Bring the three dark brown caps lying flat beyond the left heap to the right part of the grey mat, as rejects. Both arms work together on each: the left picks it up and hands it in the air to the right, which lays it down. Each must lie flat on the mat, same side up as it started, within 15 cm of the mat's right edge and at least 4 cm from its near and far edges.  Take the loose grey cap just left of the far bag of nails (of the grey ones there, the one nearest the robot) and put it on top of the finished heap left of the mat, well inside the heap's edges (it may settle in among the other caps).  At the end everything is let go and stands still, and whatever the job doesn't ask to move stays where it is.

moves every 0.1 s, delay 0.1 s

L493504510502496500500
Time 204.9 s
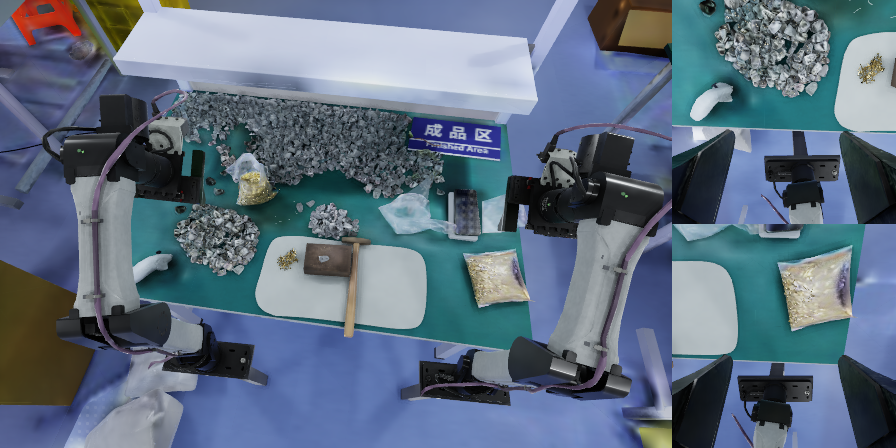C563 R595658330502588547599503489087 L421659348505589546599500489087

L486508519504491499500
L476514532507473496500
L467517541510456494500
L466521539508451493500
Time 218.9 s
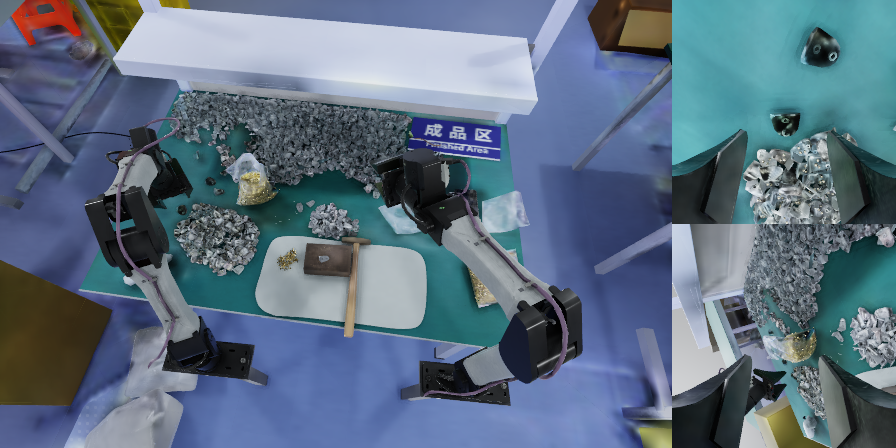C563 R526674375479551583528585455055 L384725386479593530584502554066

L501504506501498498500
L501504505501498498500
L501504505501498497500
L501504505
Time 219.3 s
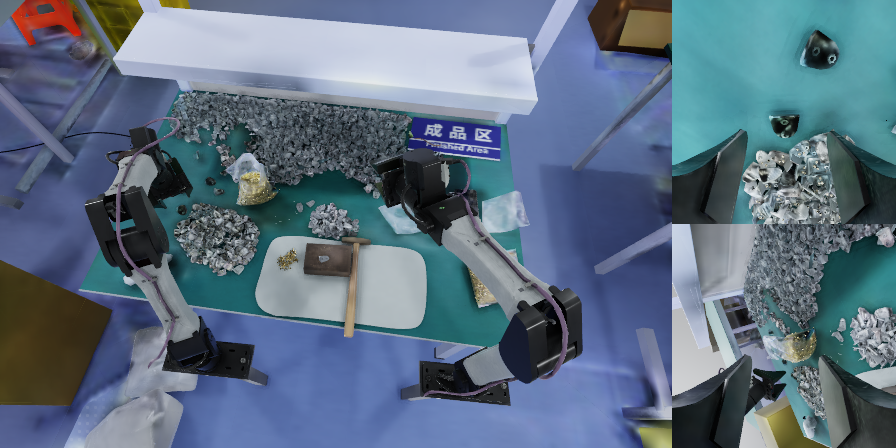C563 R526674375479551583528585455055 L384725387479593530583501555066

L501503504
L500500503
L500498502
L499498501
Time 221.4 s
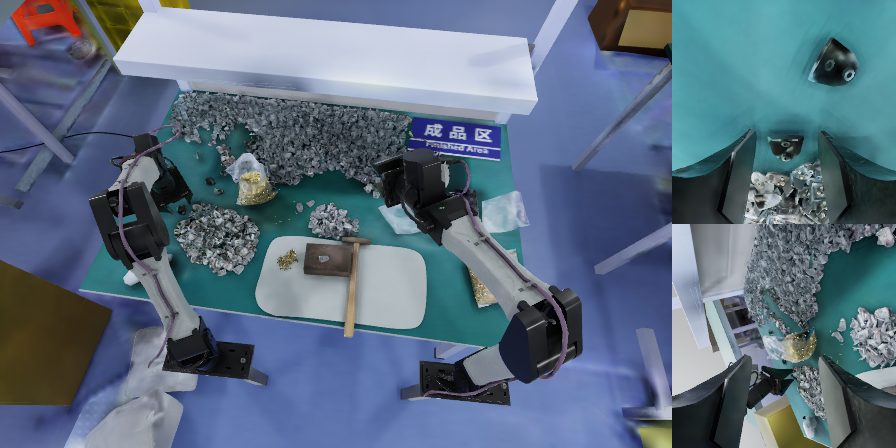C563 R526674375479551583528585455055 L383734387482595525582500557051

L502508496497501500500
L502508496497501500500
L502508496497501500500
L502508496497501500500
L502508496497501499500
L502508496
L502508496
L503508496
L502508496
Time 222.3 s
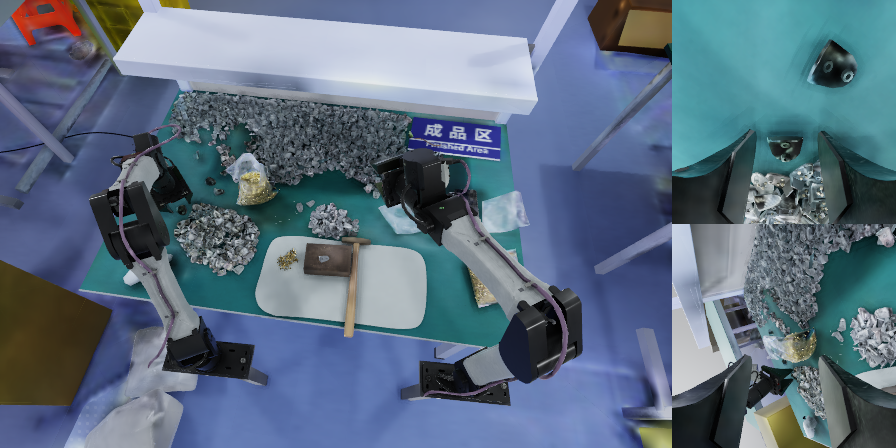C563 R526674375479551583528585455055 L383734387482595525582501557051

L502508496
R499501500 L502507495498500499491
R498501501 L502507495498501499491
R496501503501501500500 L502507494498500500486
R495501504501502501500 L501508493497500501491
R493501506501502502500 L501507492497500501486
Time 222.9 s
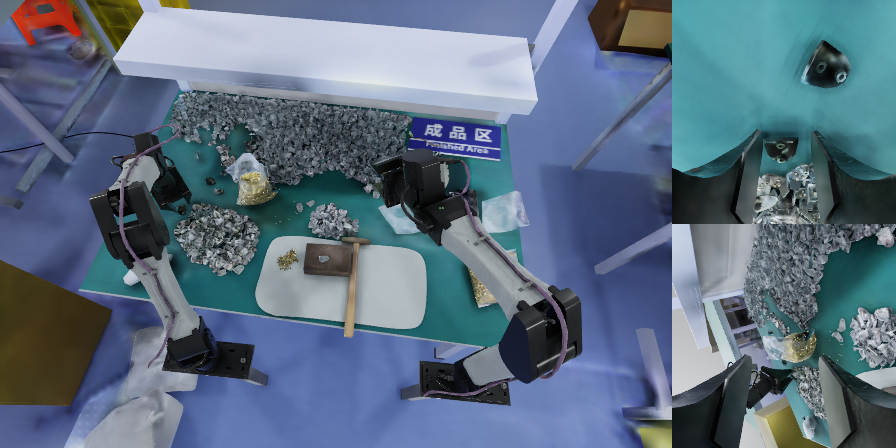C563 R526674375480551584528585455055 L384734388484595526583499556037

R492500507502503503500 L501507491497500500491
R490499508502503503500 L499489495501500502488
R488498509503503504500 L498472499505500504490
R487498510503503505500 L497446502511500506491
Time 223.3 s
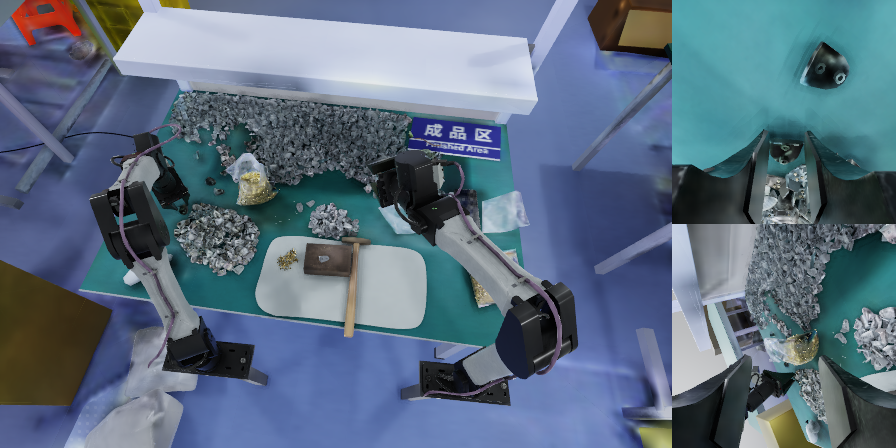C563 R523676376481551584526585455055 L384734388484595526583499556029

R486497512504504506500 L495421505516499508491
R485497513504504506500 L494423507516499508490
R484498514504504507500 L494433508515500507490
R483499515504505507500 L496453505510500505490
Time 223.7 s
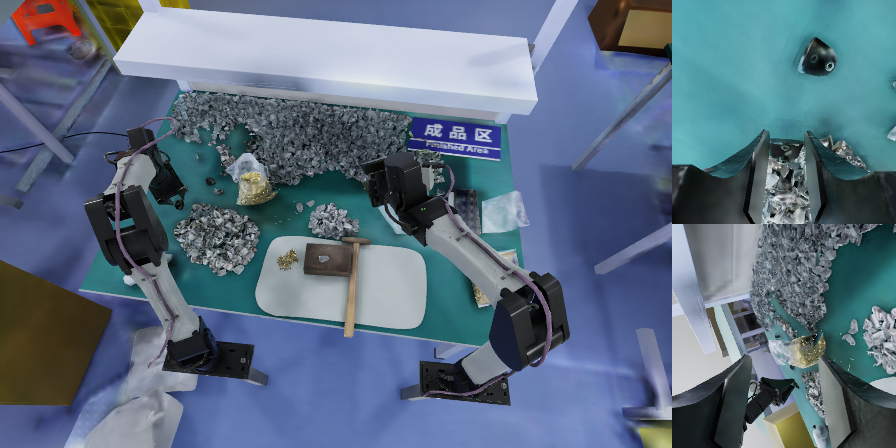C563 R519678378481549585522586455055 L383725388481593532583498556029

R482498516504505507500 L498467503507500504490
R481498516504505507500 L498469503506500504490
R481496517504505508500 L498469503506500504490
R480495517505505508500 L507457499508496499490
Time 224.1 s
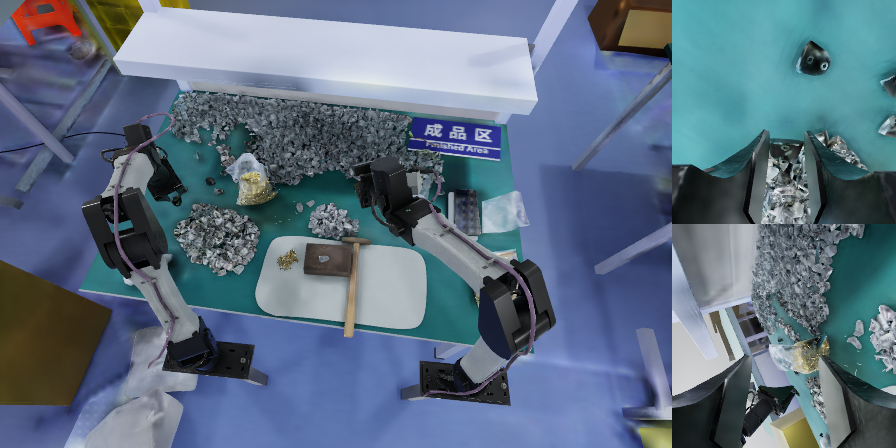C563 R513685381482549585517587454055 L383722388479592534583498556029

R480494517505505508500 L517446496510493494490
R478495515504505507500 L539437503519483482490
R478495514504505507500 L558435513528475470490
R478494512504505507500 L570442515531474466490
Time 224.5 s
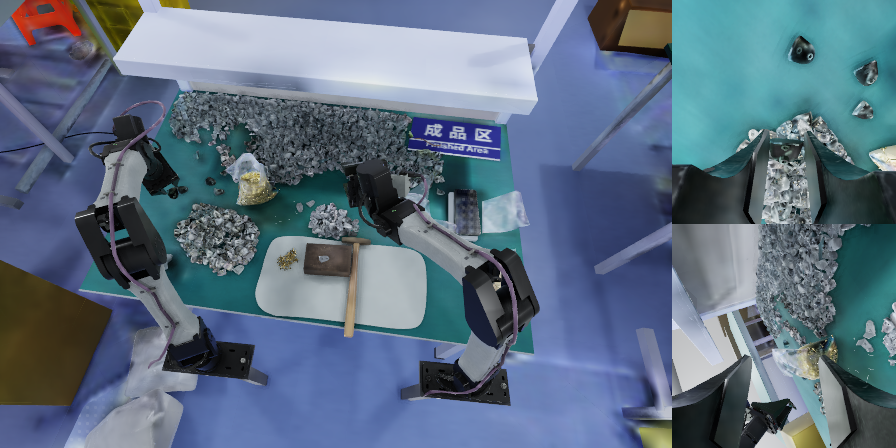C563 R507688384483548586512588454055 L387708388480589542577487563029

R478495511503505506500 L572450516532475466490
R478494509503505506500 L568454520533476469490
R478494508503504505500 L565454522534476470490
R480494505503503504500 L562452524535476470490
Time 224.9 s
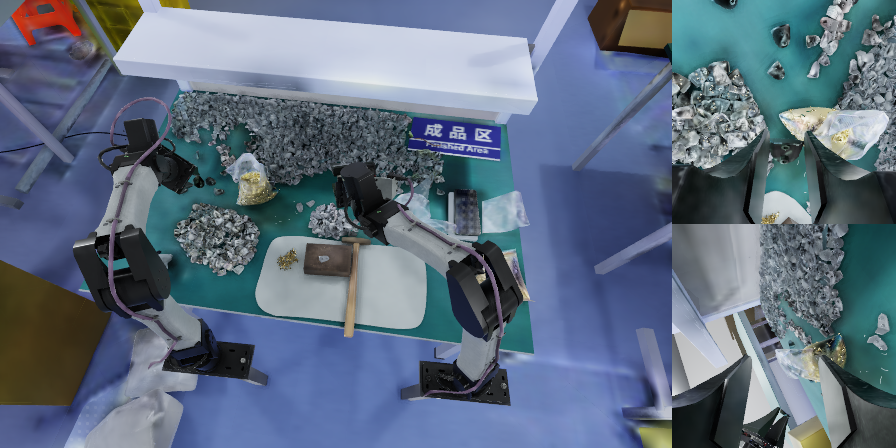C563 R500690385484547587508588454055 L408696387491580559552453572029

R481494505502503504500 L560449524537476470490
R483493505502502503500 L557448523538475470490
R483492504502501502500 L554448522538474470490
R485493503 L552450520538474470490
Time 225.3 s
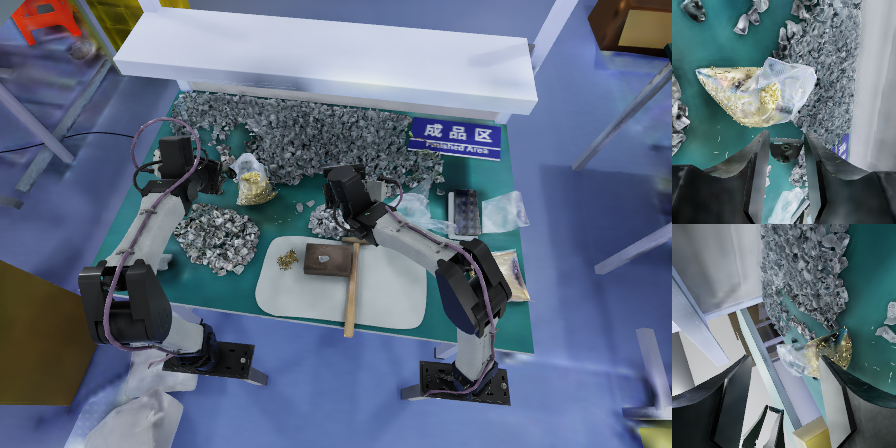C563 R494691385484546588505589455055 L430689388496565576523426563029

R486494503 L551451518538474469490
R488495502 L555468511531479474490
R490496502 L558482505524484478490
R491497502500500500500 L557498500512493489490
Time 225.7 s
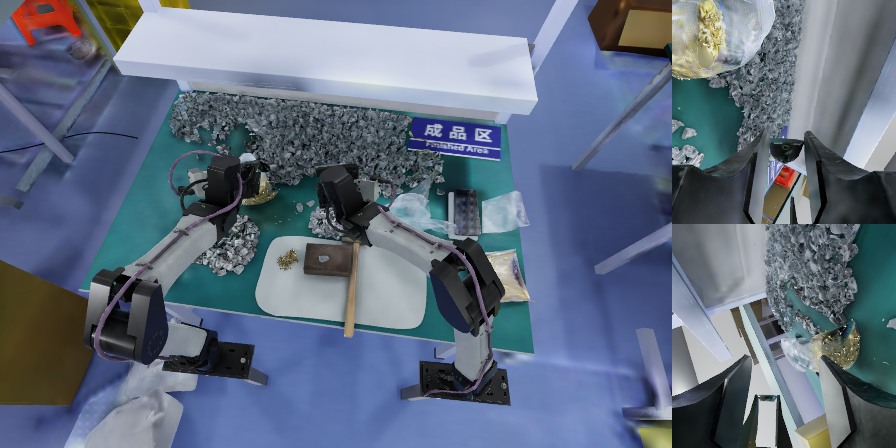C563 R490690385483544588505590456055 L452686388495547588497412546029

R493498502 L555514499502500498490
R494499502 L544515501498505501490
R495499502 L536505503500507501490
R496498503 L522491506502504498490
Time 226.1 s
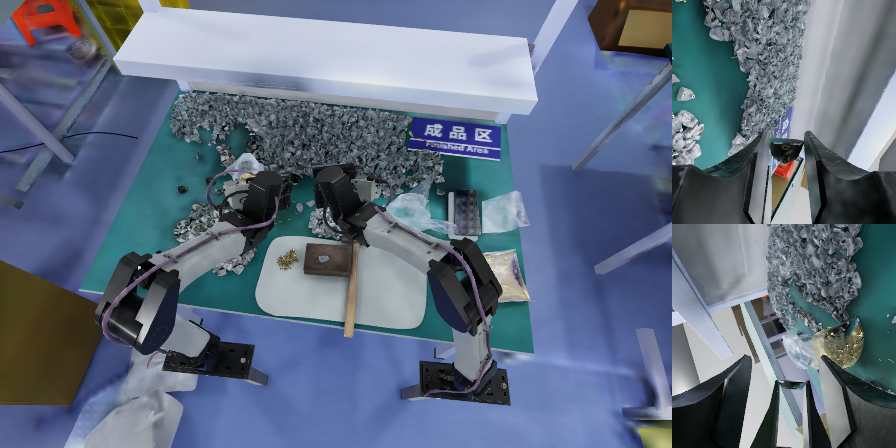C563 R488689385483543588504590457055 L470693384499547588498412547029

R497499503 L513487507504502497490
R498500502 L509490507503501498490
R499501502 L507493506502501498490
R499501502 L507493506502501498490
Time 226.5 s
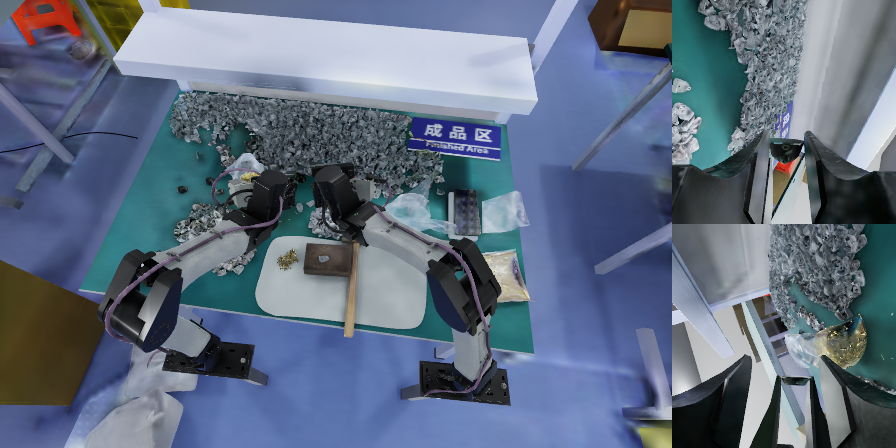C563 R488689385482543589504590457055 L472692384501547588499412547029

R499501501 L507493506502501498490
R500502500 L507494505
R500503500 L505496503
R500502500 L503497502
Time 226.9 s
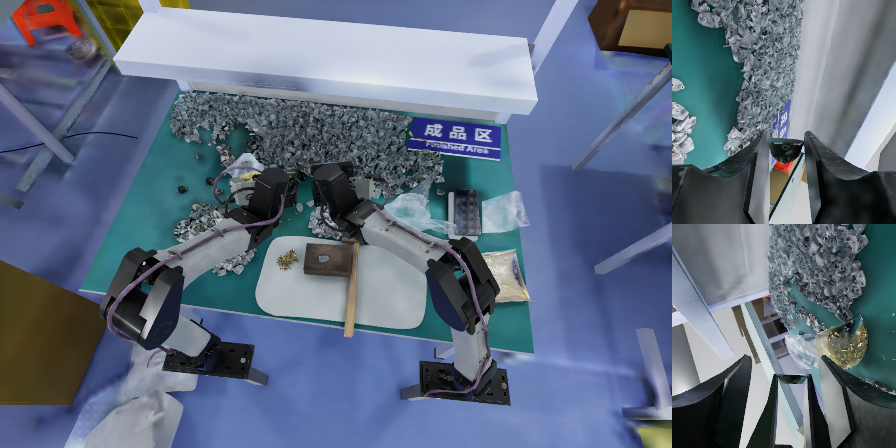C563 R487689385483544588505590456055 L474691385501546589499411546029

L502497502
L502496502
L502497501
L502497501
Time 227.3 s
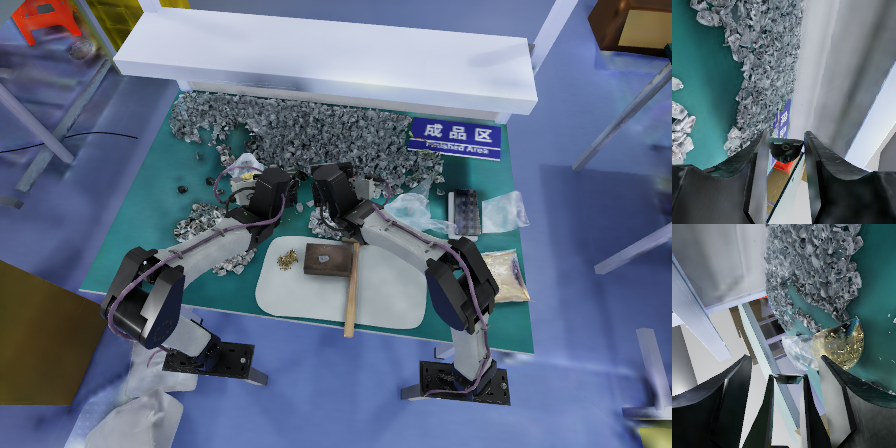C563 R487689385484544588505590456055 L474691386501546589498411546029

L501497501
L501498501
hold
hold
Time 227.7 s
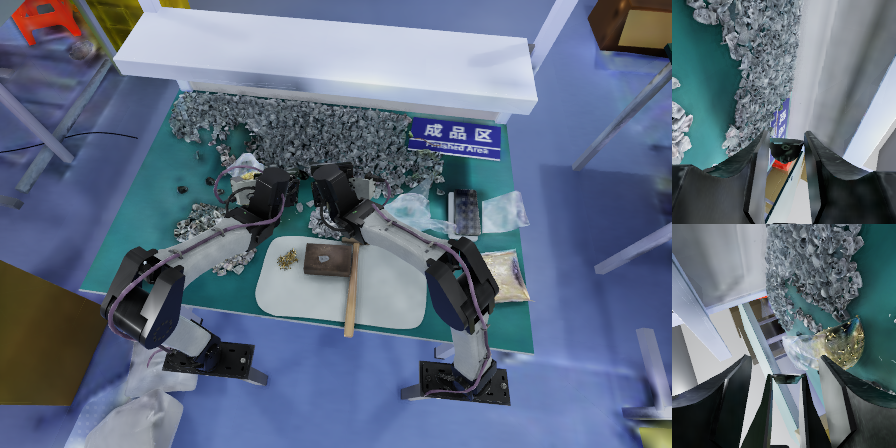C563 R487689385484544588505590456055 L474690386502545589498411545029

hold
hold
hold
R494500499500500500492
R488500498500500500492
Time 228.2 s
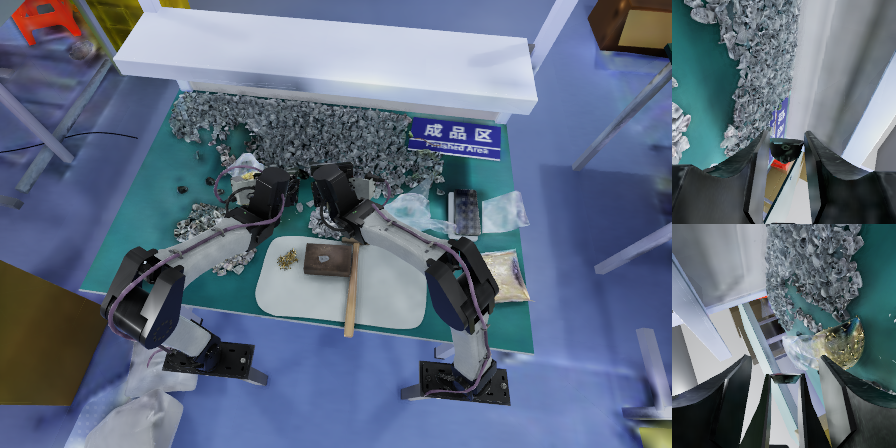C563 R487689385484544588505590456053 L474690386502545589498411545029

R487501498500500500491
R490505497499500500495
R497507498
R501506500
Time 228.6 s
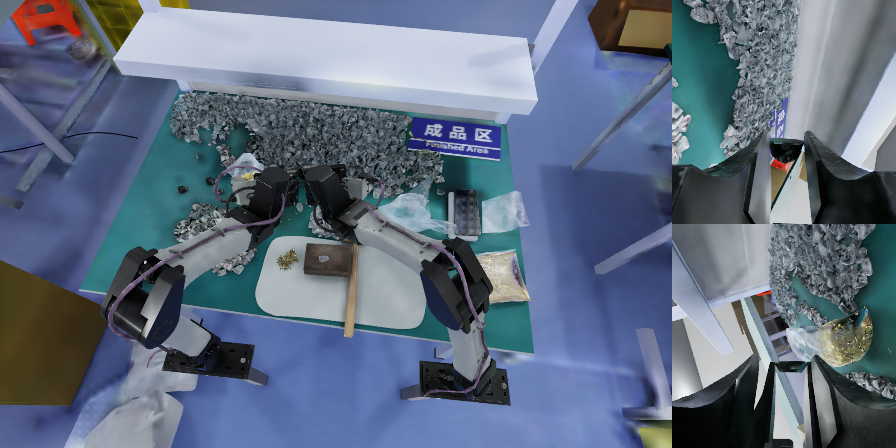C563 R483688385482543589504590457043 L474690386502545589498411545029

R502504501
R502504501
R502504501
R502504501
R502504501
R501502501
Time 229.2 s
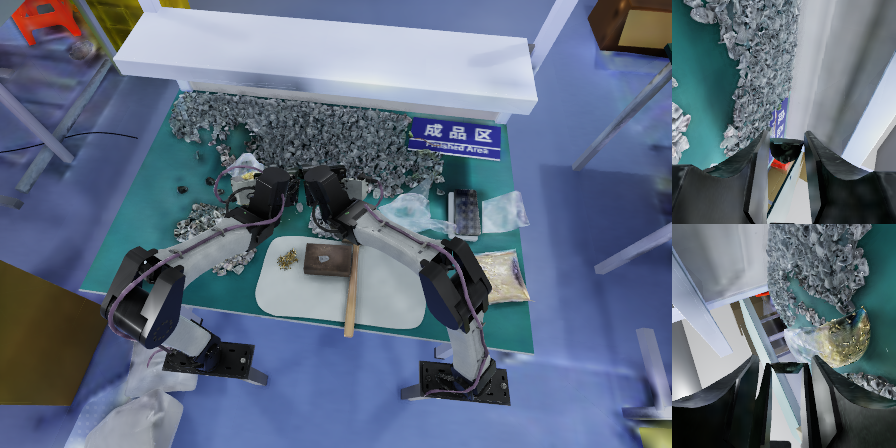C563 R483689385483544588504590456043 L474690386502545589498411545029

hold
hold
hold
hold
R500499500500500500486
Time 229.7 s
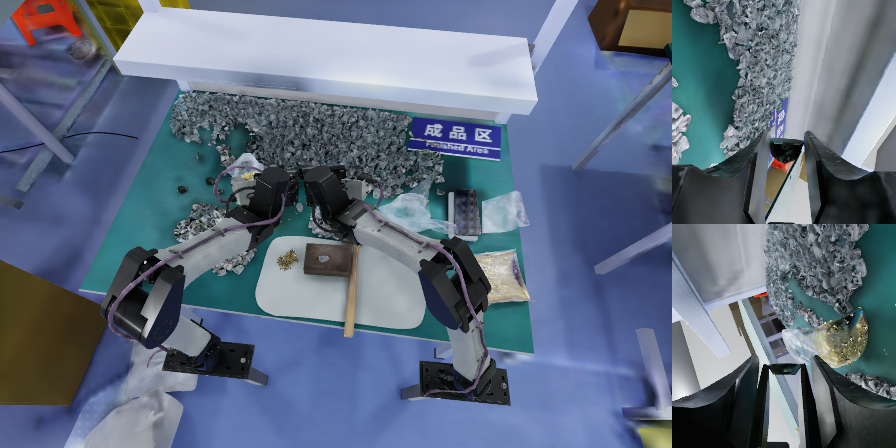C563 R483689385483544588505590456043 L474690386502545589498411545029

R500499500500500500486
R500500500500500500476
R500500500501500500484
R500499500501500500488 L499501499500500500518
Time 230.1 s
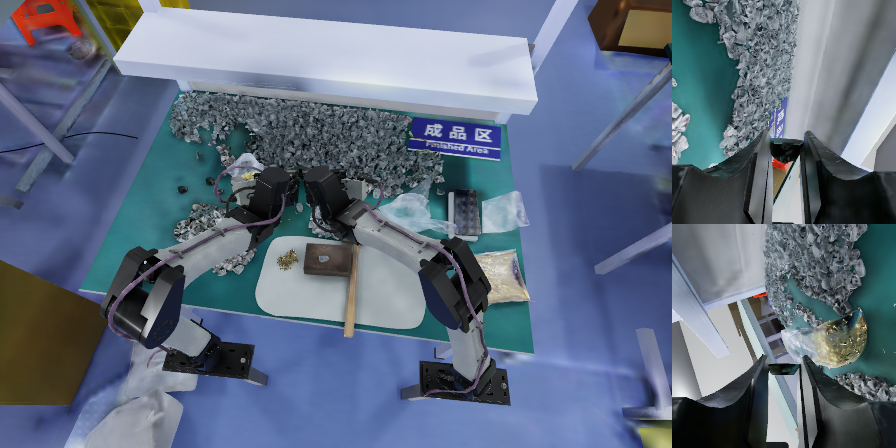C563 R483689385483545588505589456027 L474690386502545589497411545029

R500499500501500500488 L499501499500500500518
R503498501501499501488 L496502498499502501514
R507496501502498502490 L493503497499504501500
R518507488495494501490 L475522483489508506500
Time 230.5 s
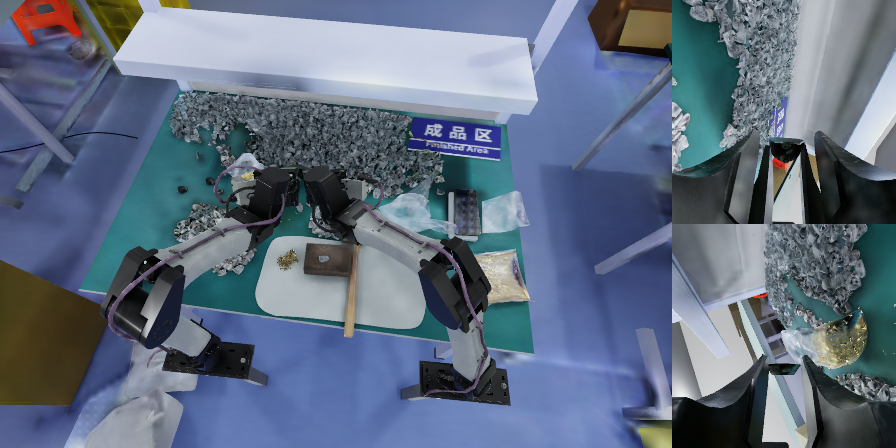C563 R483689385483544588505590456027 L475690386503545589497411545046

R530518475489490500490 L457541469479511511500
R551526447474488499490 L428548453464507517500
R564522425462488500490 L412547441454503521500
R566510410458488502490 L408530450455498522510
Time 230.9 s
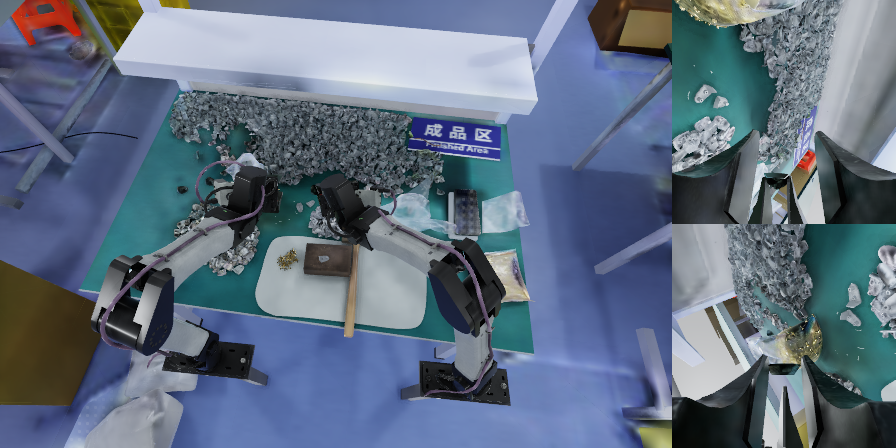C563 R494700377482559579510581442027 L459699382501562579506422562046

R563507403457489503490 L409512462459497521510
R557510401458489504490 L411506474463496521514
R552514400459488504490 L410513479462494521508
R547515402461488504490 L410525479459492521508
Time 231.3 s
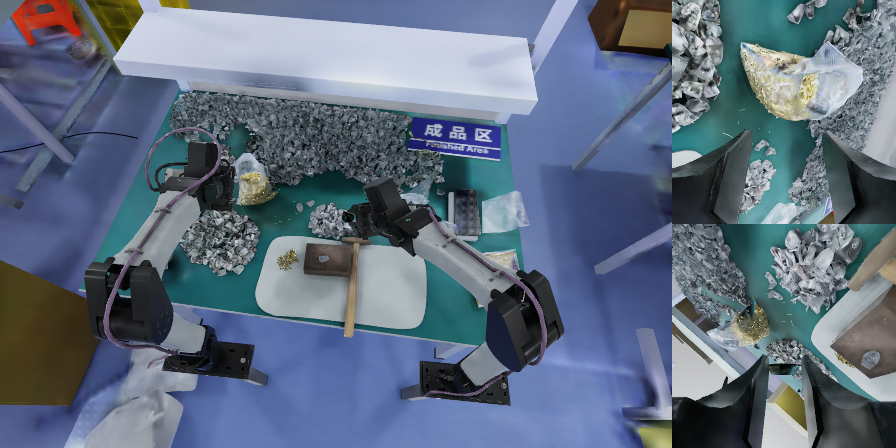C563 R514698355475581554512558419027 L429697380481580556510445583061

R543514405463487505490 L410527479457491522500
R538517412468486506490 L413528479456490522500
R534520419471486507490 L416528477454489521500
R528530436477489507490 L425536492460490518500
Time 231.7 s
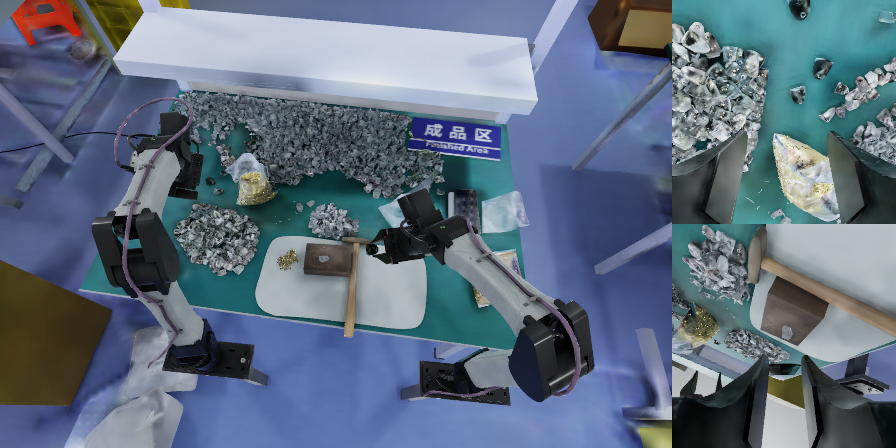C563 R528702335470591527515532407027 L401704386459588526506474596066

R523537453483492507490 L432541507466491516500
R517544468490496505490 L449548523480494510500
R511546480497499504490 L464550532493497505500
R506538480496499502490 L480540512494499502500
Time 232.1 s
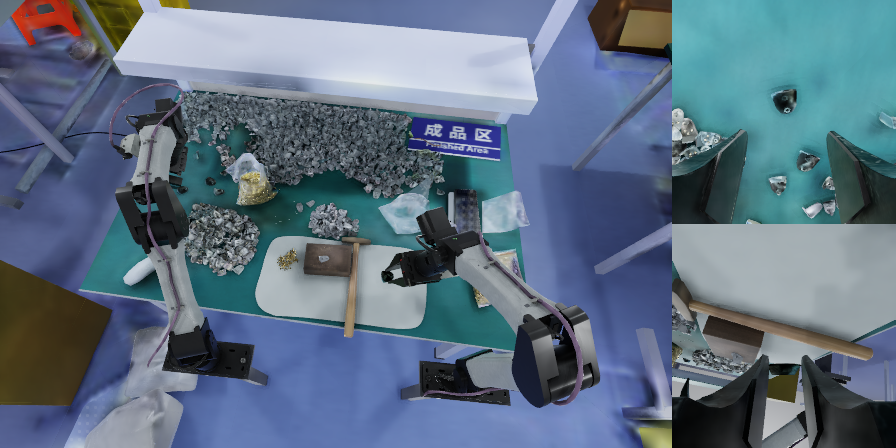C563 R538718322469594510517516403027 L381720403447584506498492600066

R506531475491499501490 L489529500494499501500
R504518479492499501490 L493515493494500501500
R503510482494499502490 L493507492495500501500
R502505485495499502490 L494505490495500501500
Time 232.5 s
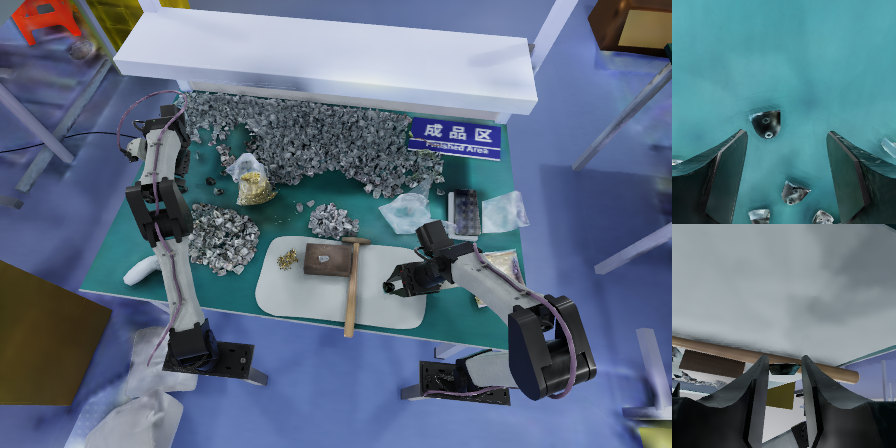C563 R539724319470595507517512402027 L380726405447585505497492600066

R501504486496499502490 L494506489495500501500
R501504486496499502490 L494507488494500500500
R501504486496499502490 L494507487493500500500
R501502488496499503490 L495507487493500500500
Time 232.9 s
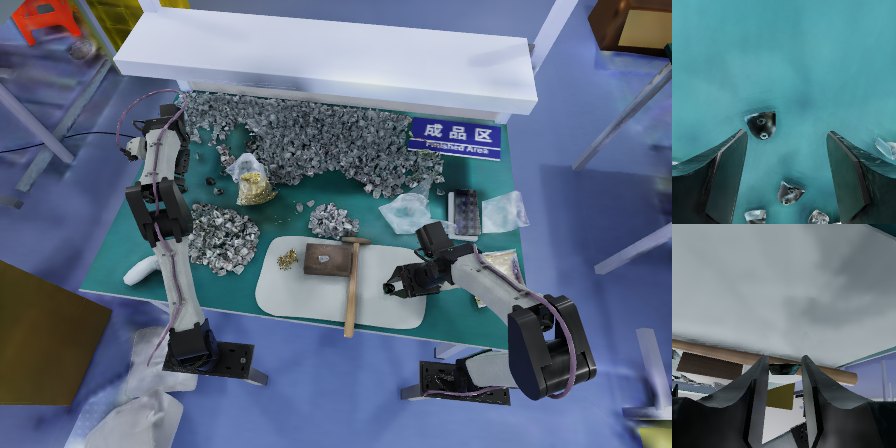C563 R539725319470595506517511402027 L379726406447584506498491600066

R499499492497499503490 L497506489494500500500
R498497495499499503490 L499505491495500500500
R498497496 L500502493496500501500
R499498496 L500500495
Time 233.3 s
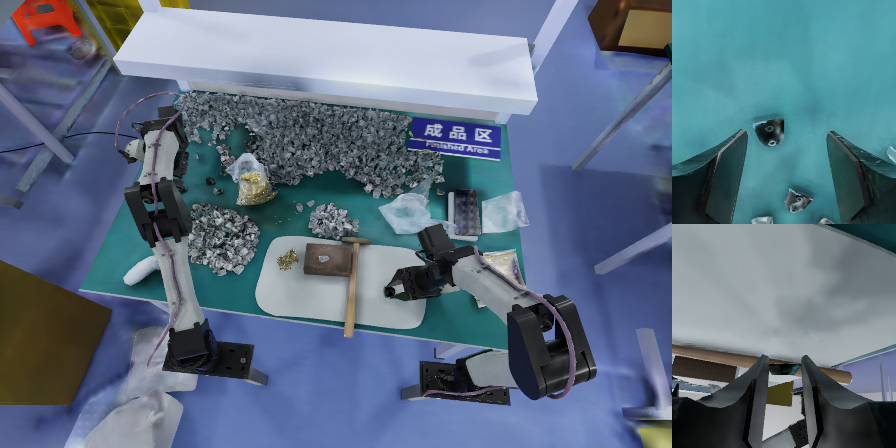C563 R539726317468595504517510402027 L378727404447585503497495600066

R499498498 L500500497
R500498499
hold
hold
